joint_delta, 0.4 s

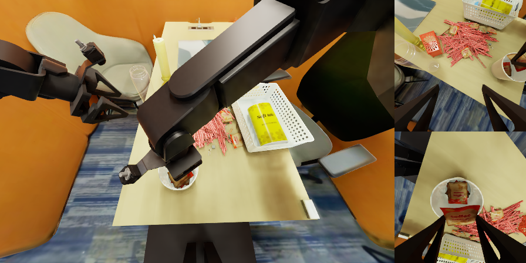R joints -98 -2 111 -119 -84 4 69, 324 63 124, 2 -2 -100, 83 56 1, 58. L joints 67 -75 -73 119 82 -18 -50, 464 226 187, 29 -55 -79, -88 -47 1, 82. Torso joints 120. Base. Camera 221 24 444, 51 -2 -86, -2 -100 1

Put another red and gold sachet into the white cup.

R503495496498497498500497 L500500500500500500500499 B500500500
